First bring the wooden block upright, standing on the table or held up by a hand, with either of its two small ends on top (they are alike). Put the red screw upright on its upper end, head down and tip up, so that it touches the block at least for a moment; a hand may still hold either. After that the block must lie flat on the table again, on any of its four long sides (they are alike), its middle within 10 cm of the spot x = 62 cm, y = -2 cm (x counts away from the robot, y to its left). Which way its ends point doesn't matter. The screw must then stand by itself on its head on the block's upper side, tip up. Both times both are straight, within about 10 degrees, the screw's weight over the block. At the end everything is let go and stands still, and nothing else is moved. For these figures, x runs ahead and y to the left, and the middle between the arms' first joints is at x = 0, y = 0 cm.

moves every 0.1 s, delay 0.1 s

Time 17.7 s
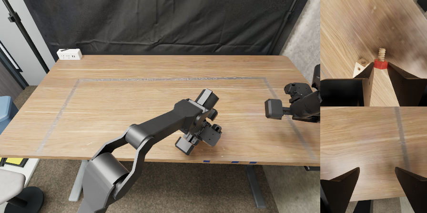C548 R606627352504591541599501487069 L533648347529590533442544432020

L489495497501497499490
L488496497501497500490
L487497497500497500490
L486496497500497499490
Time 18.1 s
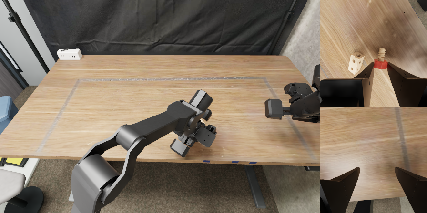C548 R606627352504591541599501487069 L528647345527590534444543429020

L486497497501497499490
L486497496501497500490
L488496496500497499490
L488497496500497499490
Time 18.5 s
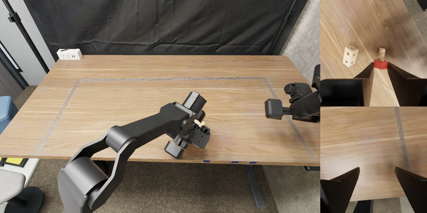C548 R606627352504591541599501487069 L522647344526590535447544427020

L487498497501497499490
L486499496501497500490
L487498497501497500490
L487499497500497500490
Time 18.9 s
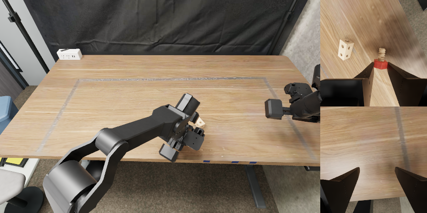C548 R606627352504591541599501487069 L517647342524590536450544425020

L487498497500496499490
L487498497501497499490
L488500496501497499490
L488500497501497500490
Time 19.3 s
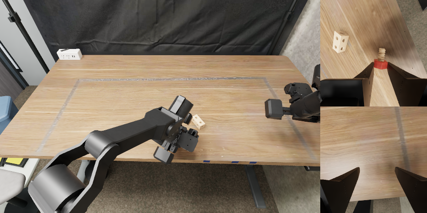C548 R606627352504591541599501487069 L511647340523590538454544423020

L487500497500496500490
L486500497500496499490
L486500496501496499490
L487500496501497499490
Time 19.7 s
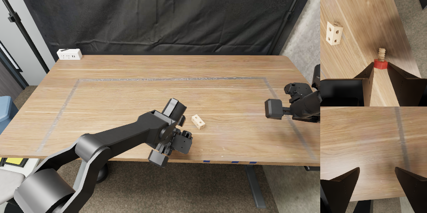C548 R606627352504591541599501487069 L505648339521590539459544420020

L490501498500497500490
L491502498500497500490
L489502498501496500490
L488503497501495499490
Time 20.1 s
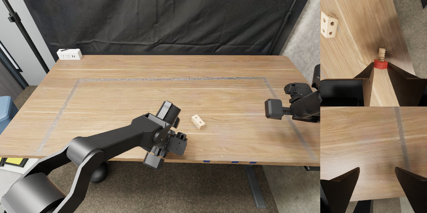C548 R606627352504591541599501487069 L501650337519590539462544419020

L490502498501496499490
L493504498
L493505498
L496504499
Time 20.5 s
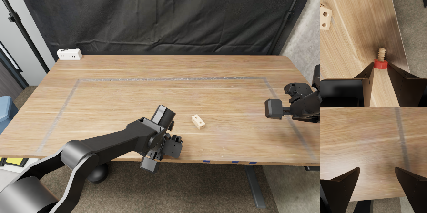C548 R606627352504591541599501487069 L497652336517590541466544417020

L497503501
L500501501500499500518
L500500500500499500519
L501499500500500500517
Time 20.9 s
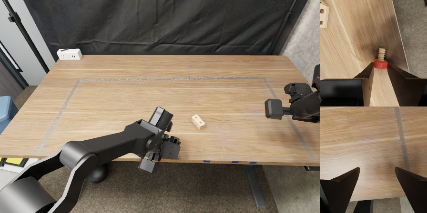C548 R606627352504591541599501487069 L496653336517590541466544417040

hold
hold
hold
L501498501
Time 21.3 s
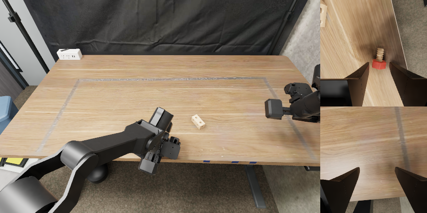C548 R606627352504591541599501487069 L496653336517590541466544417038

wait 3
L498489499500499500500
L496478500500498501500
L488467499499493504532
L480464498498488507532
L472466498498485509518
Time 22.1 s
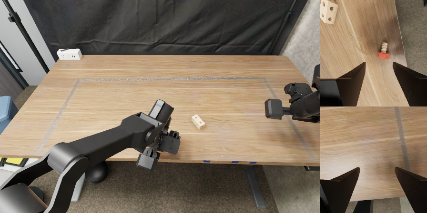C548 R606627352504591541599501487069 L492641336509591541471542414072

L468470498498486509500
L466470497498487508500
L467469497498487507500
L481481499499493504500
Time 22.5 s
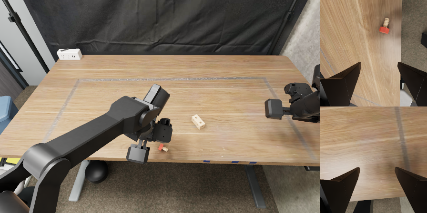C548 R606627352504591541599501487069 L480628335491592539483537409070

L494494499
hold
hold
hold
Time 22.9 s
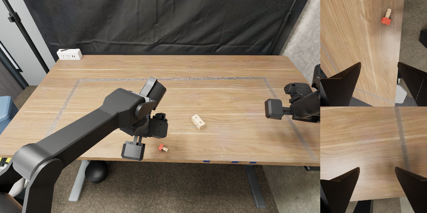C548 R606627352504591541599501487069 L478627335489592538484537408070

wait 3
R494502504500498500500
R475507515500492500500
R449514527500485500500
R426519534500480500500
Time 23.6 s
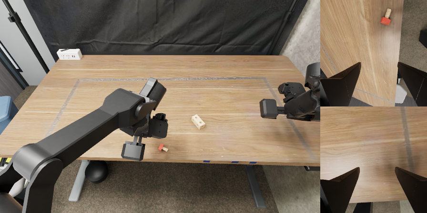C548 R597630357500591541600501497069 L478627335489592538484536408070

R409523532500477500500
R400525526500475500500
R398525517500476501500
R407522507500478500500
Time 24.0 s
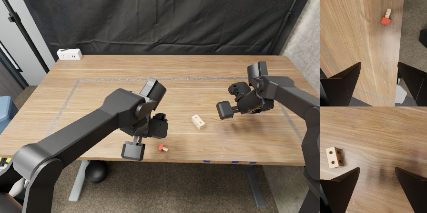C548 R558641367486591538595501531069 L478627335489592538484536408070

R425518500501483500500
R455511498501489500500
R482504500500496500500
R497501500
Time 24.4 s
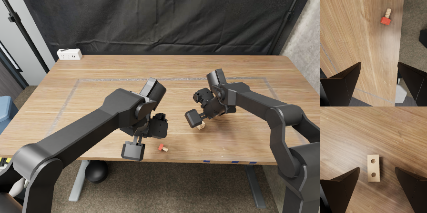C548 R537646366480591536589501546069 L478627335489592538484536408070

hold
hold
hold
hold
R499503500500499501478
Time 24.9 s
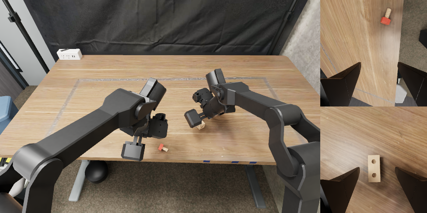C548 R537646366480591536589501546069 L478627335489592538484536408070

R498505499500499500478
R497507499500499500491
R497507499500499500509
R497507499
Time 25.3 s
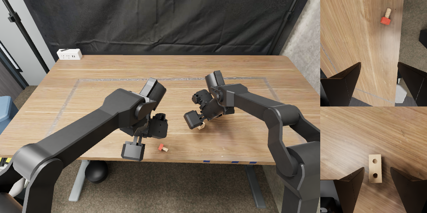C548 R537648366480591536588502547046 L478627335489592538484536408070

R498505499
R499505500
R499505500
R499505500
